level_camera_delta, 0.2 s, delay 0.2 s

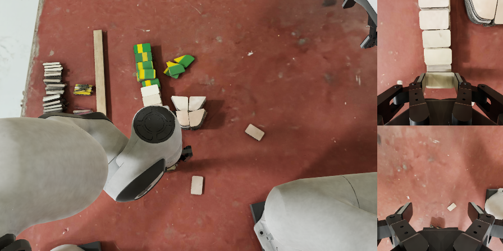R 323 609 401, 1 100 -2, 23 -2 -97, 85. L -59 903 192, -1 100 1, 98 1 19, 44. Camera 966, 0 95 31, 100 0 0

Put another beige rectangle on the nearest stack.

R500500500500500500500 L498510500499496500460
